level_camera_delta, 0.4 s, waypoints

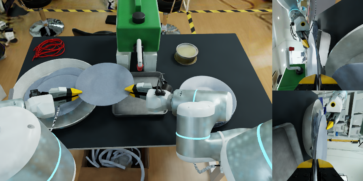R -26 738 600, -90 31 31, -29 -95 11, 4. L -224 739 583, 88 24 41, -20 97 -12, 3. Camera 845, 1 78 63, 100 -1 0

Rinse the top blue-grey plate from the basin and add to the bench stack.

R528501502500500500496 L529500497499499500497
